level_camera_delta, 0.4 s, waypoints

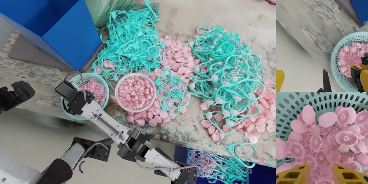R -292 670 157, -36 90 26, 70 8 71, 26. L -434 442 107, -24 89 39, 83 -1 55, 94. Camera 752, 0 96 28, 100 0 0

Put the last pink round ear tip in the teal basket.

R501491500501500501503 L500500500500500500500
